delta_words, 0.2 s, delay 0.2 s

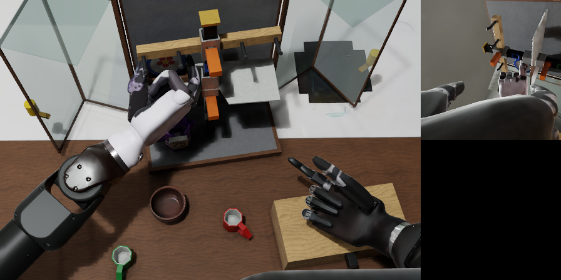R 141 676 319, -57 -52 64, -27 85 45, 77, tips -26 75 167, -27 169 169, -36 102 114, -47 103 106, -63 105 95. L -72 645 471, -15 -16 98, 98 7 16, 61, tips 14 94 156, 12 174 153, 27 113 100, 43 111 100, 65 111 101. Camera 858, 0 89 46, 100 0 0

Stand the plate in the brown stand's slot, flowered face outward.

R right 0 tipaway 0 open 5t500501500i500499500 L left 2 down 3 away 2 tipnear 1 ccw 1 tipleft 1 open 19t500497500i499507499m500500500
